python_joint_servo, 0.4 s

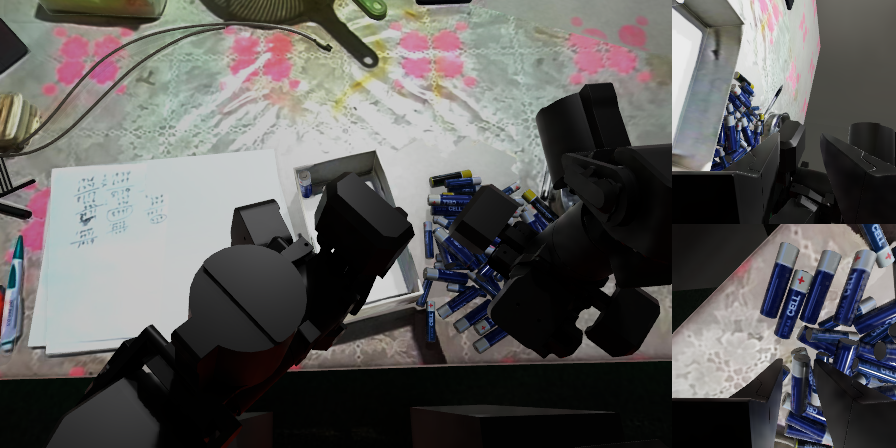R joints 3 81 39 -49 0 -135, 200 -188 41, -1 0 -100, 66 75 0, 21. L joints -46 59 15 23 0 -90, 226 -38 152, 64 -67 -36, 25 -27 93, 28. Camera 94 13 545, 33 -1 -94, -3 -100 0
right.servo_j([0.059, 1.415, 0.684, -0.847, -0.002, -2.358])
right.gripper.move(0.021)
left.servo_j([-0.804, 1.037, 0.270, 0.395, 0.005, -1.564])
left.gripper.move(0.028)

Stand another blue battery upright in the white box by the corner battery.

right.servo_j([0.061, 1.444, 0.652, -0.786, 0.000, -2.352])
